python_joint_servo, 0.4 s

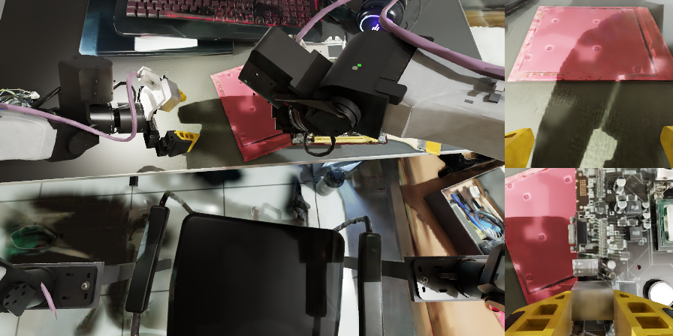R joints 56 111 92 -54 24 53, 295 -81 123, 48 -1 -88, -1 -100 1, 27. L joints -25 106 42 22 39 25, 326 136 47, 27 -82 -51, -94 -34 5, 94. Camera 60 4 550, 29 -1 -96, -2 -100 0
right.servo_j([0.985, 1.940, 1.605, -0.951, 0.422, 0.925])
right.gripper.move(0.027)
left.servo_j([-0.431, 1.841, 0.736, 0.392, 0.687, 0.444])
left.gripper.move(0.094)

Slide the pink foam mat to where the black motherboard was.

right.servo_j([0.956, 1.870, 1.563, -0.968, 0.412, 0.895])
right.gripper.move(0.000)
left.servo_j([-0.488, 1.918, 0.906, 0.292, 0.609, 0.396])
